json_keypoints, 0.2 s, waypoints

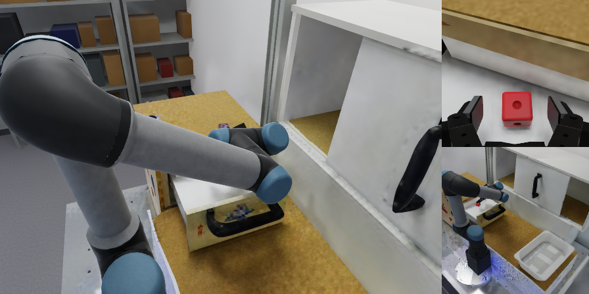R 311 338 183, -25 66 -71, 94 35 -1, 58. Camera 40 -358 768, 30 77 -57, 93 -37 0
{"arm": {"points": [341.9, 258.5, 268.2, 275.0, 324.0, 183.7, 347.9, 351.5, 183.1]}}

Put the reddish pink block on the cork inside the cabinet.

{"arm": {"points": [341.7, 261.4, 261.3, 275.0, 326.8, 176.5, 347.8, 354.8, 176.7]}}
